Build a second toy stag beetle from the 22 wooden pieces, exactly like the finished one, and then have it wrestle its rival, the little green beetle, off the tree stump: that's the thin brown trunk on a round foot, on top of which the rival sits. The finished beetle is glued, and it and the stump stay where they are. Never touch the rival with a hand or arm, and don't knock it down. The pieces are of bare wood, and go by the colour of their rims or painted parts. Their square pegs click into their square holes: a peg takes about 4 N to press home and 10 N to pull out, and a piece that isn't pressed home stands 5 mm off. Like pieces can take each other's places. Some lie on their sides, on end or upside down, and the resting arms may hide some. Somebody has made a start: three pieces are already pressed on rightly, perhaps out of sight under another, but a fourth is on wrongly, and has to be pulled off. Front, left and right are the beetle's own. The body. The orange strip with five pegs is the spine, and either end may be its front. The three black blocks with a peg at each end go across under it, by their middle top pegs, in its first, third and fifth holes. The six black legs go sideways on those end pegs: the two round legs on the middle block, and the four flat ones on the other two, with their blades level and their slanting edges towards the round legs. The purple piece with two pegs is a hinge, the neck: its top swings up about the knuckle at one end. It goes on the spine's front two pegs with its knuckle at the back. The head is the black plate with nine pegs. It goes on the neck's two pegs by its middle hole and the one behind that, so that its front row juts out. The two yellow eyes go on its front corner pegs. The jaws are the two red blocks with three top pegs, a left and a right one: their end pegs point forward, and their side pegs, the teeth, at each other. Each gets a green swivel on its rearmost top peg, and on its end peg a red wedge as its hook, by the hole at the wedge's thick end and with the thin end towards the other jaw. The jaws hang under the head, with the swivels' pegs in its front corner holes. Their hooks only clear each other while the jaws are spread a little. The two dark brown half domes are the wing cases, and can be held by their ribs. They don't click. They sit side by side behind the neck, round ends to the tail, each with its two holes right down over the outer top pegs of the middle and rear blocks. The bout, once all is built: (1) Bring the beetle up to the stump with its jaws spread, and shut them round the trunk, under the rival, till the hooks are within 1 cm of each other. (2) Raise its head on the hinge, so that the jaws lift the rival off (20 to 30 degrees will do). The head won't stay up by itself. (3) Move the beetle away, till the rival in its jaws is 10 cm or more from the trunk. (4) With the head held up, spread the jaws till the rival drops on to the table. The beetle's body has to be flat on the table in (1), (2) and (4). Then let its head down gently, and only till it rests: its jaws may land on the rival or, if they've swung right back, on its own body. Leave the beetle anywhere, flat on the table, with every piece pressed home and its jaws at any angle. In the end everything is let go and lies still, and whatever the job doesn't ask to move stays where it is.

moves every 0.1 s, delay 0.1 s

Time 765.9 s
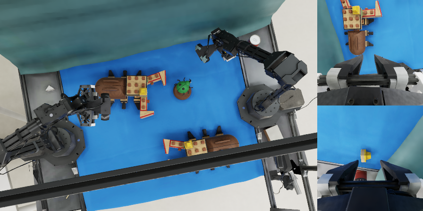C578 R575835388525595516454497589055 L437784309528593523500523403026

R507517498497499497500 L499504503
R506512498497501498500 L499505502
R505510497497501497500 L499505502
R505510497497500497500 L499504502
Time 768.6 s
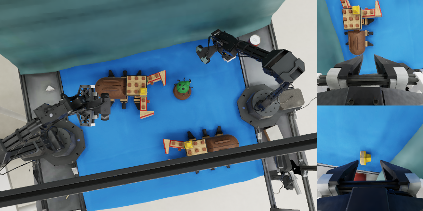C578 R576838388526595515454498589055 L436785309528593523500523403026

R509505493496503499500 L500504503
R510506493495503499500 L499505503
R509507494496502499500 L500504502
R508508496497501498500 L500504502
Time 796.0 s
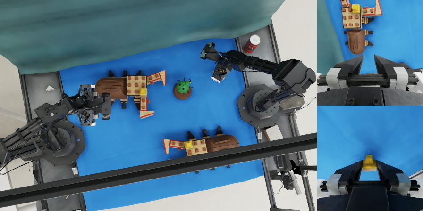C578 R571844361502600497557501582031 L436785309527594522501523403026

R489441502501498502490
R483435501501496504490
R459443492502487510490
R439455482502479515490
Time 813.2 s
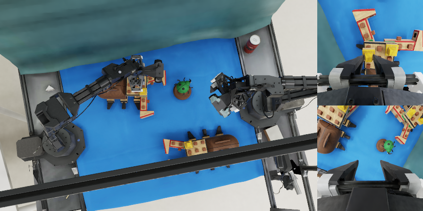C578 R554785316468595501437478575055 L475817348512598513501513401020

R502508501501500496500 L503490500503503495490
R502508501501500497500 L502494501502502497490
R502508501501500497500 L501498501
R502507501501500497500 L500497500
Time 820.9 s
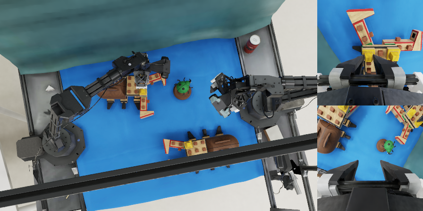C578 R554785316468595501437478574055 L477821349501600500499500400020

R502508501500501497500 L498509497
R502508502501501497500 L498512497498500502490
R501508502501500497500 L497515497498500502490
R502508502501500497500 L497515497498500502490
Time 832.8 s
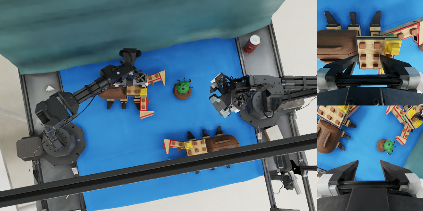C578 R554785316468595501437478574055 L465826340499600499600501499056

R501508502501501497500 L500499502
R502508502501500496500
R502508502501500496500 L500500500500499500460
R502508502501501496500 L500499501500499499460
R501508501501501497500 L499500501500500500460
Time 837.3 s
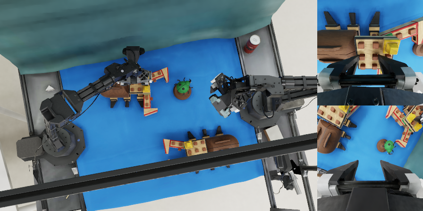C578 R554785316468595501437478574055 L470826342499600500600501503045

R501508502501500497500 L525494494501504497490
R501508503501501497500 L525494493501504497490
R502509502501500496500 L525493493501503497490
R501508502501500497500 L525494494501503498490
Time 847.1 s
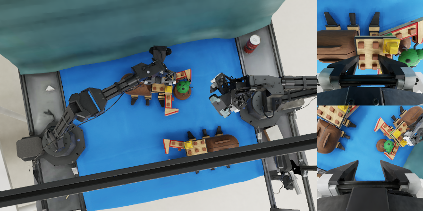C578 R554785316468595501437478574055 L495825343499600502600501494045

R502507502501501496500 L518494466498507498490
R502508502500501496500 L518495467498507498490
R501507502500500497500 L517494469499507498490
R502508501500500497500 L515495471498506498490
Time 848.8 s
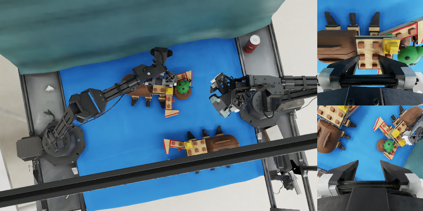C578 R554785316468595501437478574055 L496826342499600502600501493045

R502508502501501497500 L510501476498505500490
R502507502501500497500 L511501475498505500490
R502508503501501496500 L511502476498505500490
R501508502501501497500 L510502476498505500490
R501507502501500497500 L510503476497505500490
R502508502501501497500 L511502476498505500490
R502507502501501497500 L511501475498505500490
R501508501501500496500 L511503476498505500490
R501508501501500496500 L511503475497505500490
R501507501501500497500 L510502476498505500490
R502508502501500497500 L510503475497505500490
R502507501501500497500 L511502475498505500490
R501508501501501497500 L511502475498505500490
R502508502501501496500 L511502475498505500490
R502508502501500496500 L510502476498505500490
R502508501500500496500 L510502477498505500490
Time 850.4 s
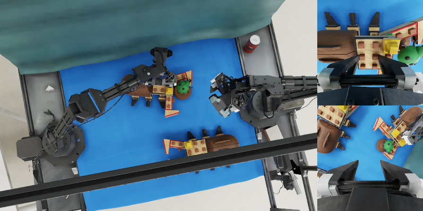C578 R554785316468595501437478574055 L496826342500600502600501493045

R502507502500501497500 L511502476498505500490
R501508501501500497500 L511502476498505500490
R502507502501501497500 L511502475497505500490
R502508502501500496500 L511502475498505500490
R517503503501501497460 L510503475498505501490
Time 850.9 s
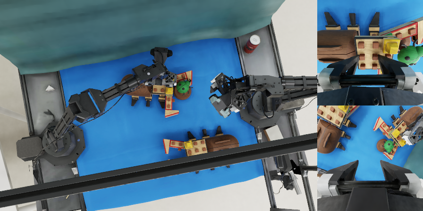C578 R554785316468595501437478574055 L496826342500600502600501493045

R533499505501501496460 L511502475497505500490
R545491507504500491460 L510503476498505500490
R548485510506500486477 L510504475498505501490
R511481508510500481492 L511502476498505500490
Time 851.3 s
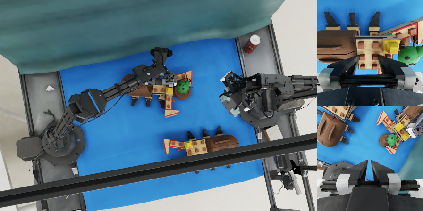C578 R565782317472596503436479574004 L496826342500600502600501493045

R472479505512500479500 L510503475497505500490
R442489499512500480500 L510503475497505500490
R430499496512501482500 L509502477498505500490
R428512492512501485500 L511502476498505500490
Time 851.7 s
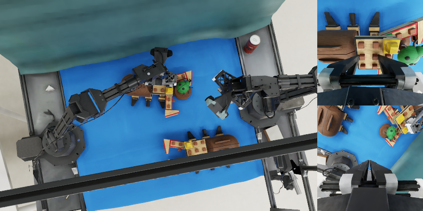C578 R556775318492599514432484572000 L496826342500600502600501493045

R428519490511501487500 L511502476498505500490
R432529488510501489500 L510502476497505500490
R435536488510501490500 L511502475498505500490
R440544489508500493500 L510502476498505500490
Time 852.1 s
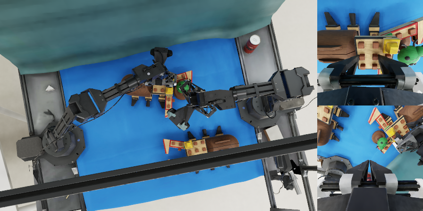C578 R530782314506597525430486570000 L496826342500600502600500493045

R444548490507500494500 L511502475498505500490
R448553492505501497500 L511502476498505500490
R452557494504501499500 L511503476497505500490
R458558498503500500500 L511502475497505500490
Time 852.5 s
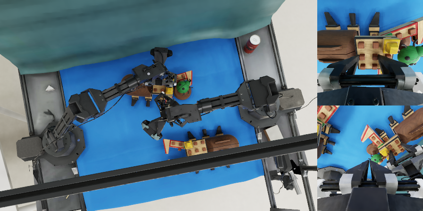C578 R511800310513594531429487570000 L496826342500600502600500493045

R462559498 L511502476498505500490
R469556500 L510503476497505500490
R475552502 L510502476498505500490
R490541506 L510504475497505501490
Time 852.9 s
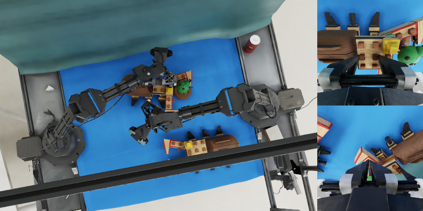C578 R498822308514594532429487569000 L496826342500600502600500493045

R502533509501501501500 L510503475497505501490
R511523512 L510503475497505500490
R516519513 L510503475497505500490
R513508511 L509503476497505501490
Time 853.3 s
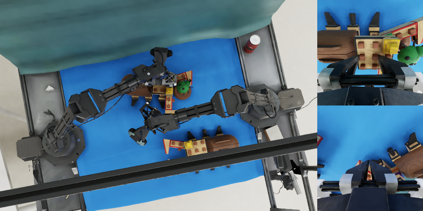C578 R497836308512594532429486569000 L496826342500600502600500493045

R506497508 L511502476498505500490
R503491506 L511502476498505500490
R503488506502501502500 L510502475497505500490
R504490506 L510503475497505500490
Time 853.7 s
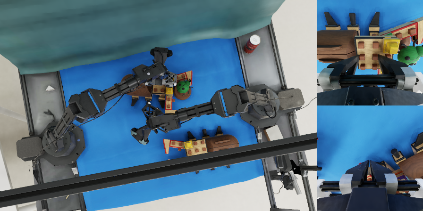C578 R498839309513594532428487569000 L496826342500600502600500493045

R503488506 L510503475497505500490
R503488506 L511501476498505500490
R503489505 L511502476498505500490
R503488505 L510502476497505500490
R502488506 L510502476497505500490
R503488505 L510503475498505501490
R503488505 L510503476498505500490
R502488506 L510502475497505500490
R503488505 L510502476498505500490
R504489506 L510502476498505500490
R502488506 L510502476497505500490
R502488505 L511502476498505500490
R503487505 L511503475497505500490
R503488505 L510502476497505500490
R502488506 L510504476497505501490
R503489505 L510502476498505501490
R503488506 L510503476498505501490
R503489506 L511503475497505500490
R503489506 L511502475497505500490
R502488505 L509503476497505501490
R504486506500500501500 L510503475497505500490
R507485507499500501500 L510503476497505500490
R506483507 L510503475497505500490
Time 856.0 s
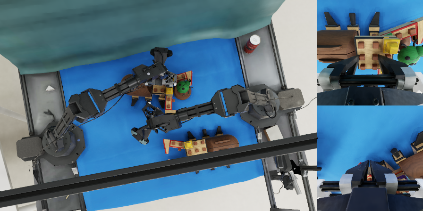C578 R499839310513594531429487569000 L496826341500600502600501493045

R506483508500499501500 L511502476498505500490
R507484509500498501500 L510502476498505500490
R507484509 L510502476497505500490
R509487507501497501500 L511502476498505500490
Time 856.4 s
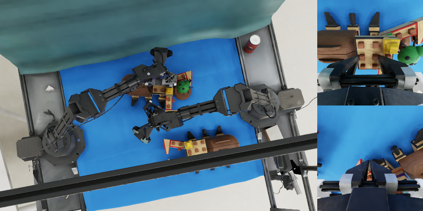C578 R500837311512595530428488568000 L496826341500600502600501493045

R510489504501495501500 L511501476498505500490
R510489502501495501500 L511502475498505500490
R510490501502495501500 L510503476497505500490
R511490501502495501500 L510503476497505500490
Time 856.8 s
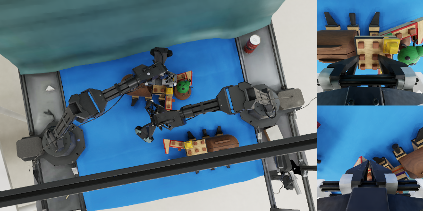C578 R502836311510595530425487565000 L496826341500600502600501493045

R511491500502494500500 L510502476498505500490
R511490500502494500500 L511502475497505500490
R512491500501494500500 L511502476498505500490
R511491501501495501500 L511502476498505500490
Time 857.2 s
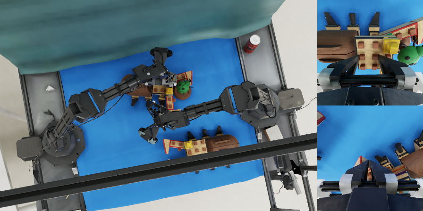C578 R504836311509595531422487561000 L496826341500600502600501493045

R511491501501495501500 L511502475497505500490
R512491501502494501500 L510503476498505501490
R511491502502495500500 L510504476497505501490
R511491502501495500500 L511503475497505500490
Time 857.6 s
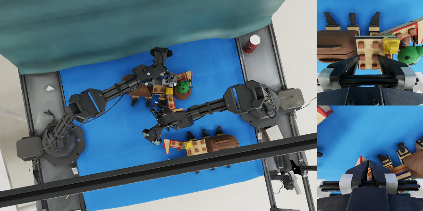C578 R507836311506595531419487556000 L496826341500600502600501493045

R512492503501495500500 L510503476497505500490
R513494503501495500500 L510503477498505500490
R512493501502494500500 L511503475497505500490
R512493503502494501500 L510503476498505501490
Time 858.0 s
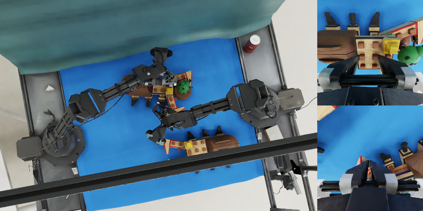C578 R509835311505595531416487553000 L496826341500600502600501493045

R512494502502495500500 L510503476498505501490
R512493504501495500500 L511502476498505500490
R512494505502494500500 L510503475497505501490
R512494503502495500500 L511502475497505500490
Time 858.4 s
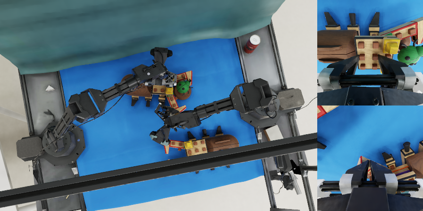C578 R512835311503595532413487548000 L496826341500600502600501493045

R512494504502495500500 L509502477498505500490
R512495504501494500500 L510503476498505500490
R512495504501494500500 L510503476498505501490
R512496505502494500500 L511502475497505500490
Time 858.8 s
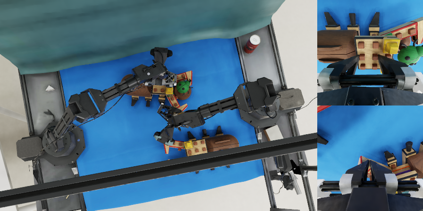C578 R514835311501595532411486543000 L496826341500600502600500493045

R512495505502494500500 L511502476497505500490
R511495505502495500500 L511502475498505500490
R512496505502495499500 L510503476497505500490
R512496505502495499500 L510502476497505500490
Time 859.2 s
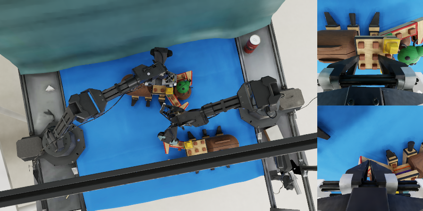C578 R517835312499595532409486538000 L496826341500600502600500493045

R512497506501495499500 L511501476498505500490
R512496507501495499500 L510502475497505500490
R512496508501495500500 L510502476498505500490
R512497508502496500500 L510502476498505501490
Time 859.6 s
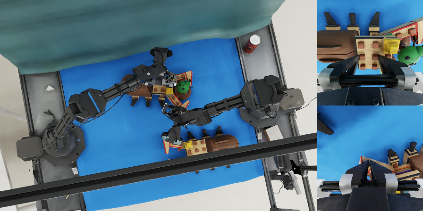C578 R519835313497595532407486533000 L496826341500600502600500493045

R511496508502496500500 L511502476498505500490
R512498510502495499500 L510503476497505500490
R511498510502495499500 L510504476497505501490
R511498511502496499500 L511503476497505500490
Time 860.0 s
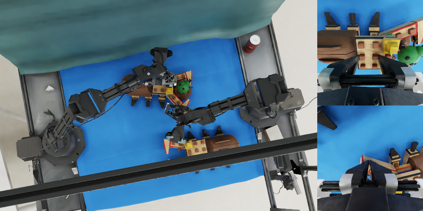C578 R521834314495595532405485528000 L496826341500600502600500493045

R512498511502496499500 L510502476497505500490
R511498510502496499500 L510503475497505500490
R511498510502496499500 L510503476497505500490
R512499511502495499500 L510503476497505500490
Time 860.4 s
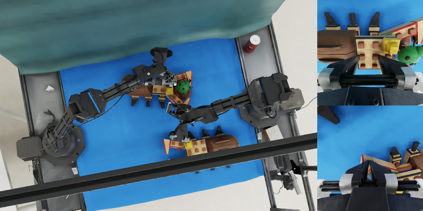C578 R523834315493594532404485523000 L496826341500600502600500493045

R512499510501496499500 L510502476498505500490
R511499511502496499500 L510502476498505500490
R512499512502496498500 L511502475497505500490
R511499511502496499500 L511502476498505500490
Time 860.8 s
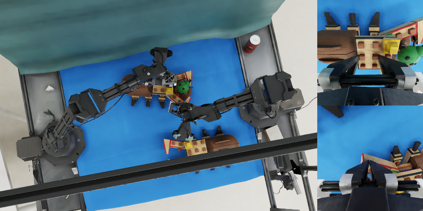C578 R525834317491594532403485518000 L496826341500600502600500493045

R511500512502496499500 L511502476498505500490
R511501511502495499500 L510503476497505500490
R511500511501496498500 L511502475497505500490
R511500512502496498500 L510503475497505501490
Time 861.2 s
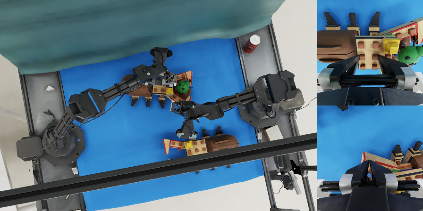C578 R526834319489594532402485513000 L496826341500600502600500493045

R512501513502496498500 L510503476497505500490
R511501511502496498500 L510504476497505501490
R510500511501496499500 L510503476498505501490
R512502512502495498500 L510504475497505501490
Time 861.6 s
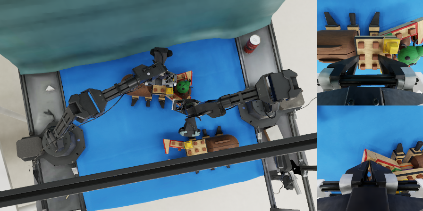C578 R527834321488594531401485508000 L496826341500600502600500493045

R511501511502495498500 L510502476497505500490
R509500509502498499500 L510503476497505500490
R508500507 L511502475497505500490
R507501505 L510504475497505501490
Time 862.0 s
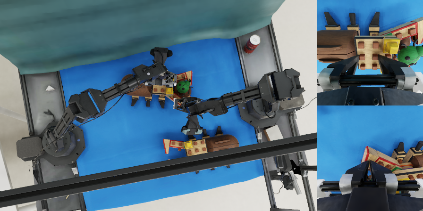C578 R528834323487594531401485504000 L496826341500600502600500493045

R507501505 L510503476498505500490
R507501505 L510503475497505500490
R508502505 L510502476497505500490
R507501505 L511502476498505500490
R507502505 L511503476498505500490
R506501505 L510503476497505501490
R507501505 L510502476497505500490
R507502505 L510503476497505500490
R506501504 L511502476498505500490
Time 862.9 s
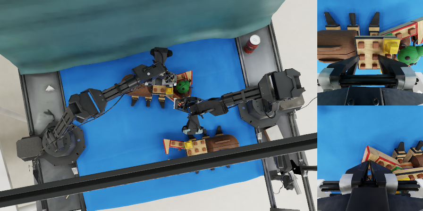C578 R529834323486594531401485503000 L496826341500600502600501493045

R504500503 L510504475497505501490
R503500502 L510503476497505500490
R504500502 L510502476498505500490
R504501502 L511502476498505500490
R503501502 L511502476497505500490
R503501502 L511503476497504500490
R503501502 L510504475497505500490
R502500502 L509503476497505501490
R503501502 L511502476498505500490
R503501502 L510502476498505500490
R503501502 L510502476497505500490
R503501502 L511502476498505500490
R503501501 L511502476498505500490
R504501504 L511502475497505500490
R505501506 L510502476497505500490
R505500509 L510503476497505500490
R504500509 L510503475498505501490
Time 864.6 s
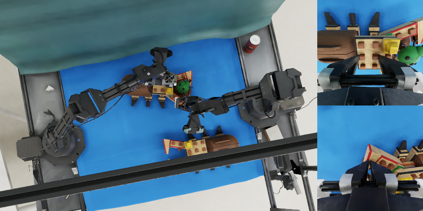C578 R530834325487594532401485504000 L496826341500600502600500493045

R505500509 L510502476498505500490
R506501509 L511502476498505500490
R504499508 L510502477498505500490
R505500509 L510502476498505500490
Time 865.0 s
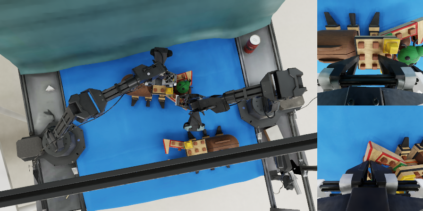C578 R531834327487594532401485504000 L496826341500600502600500493045

R504500509 L511503475497505500490
R504501509 L510502476498505500490
R504501506 L511502476498505500490
R503501504 L511501476498505500490
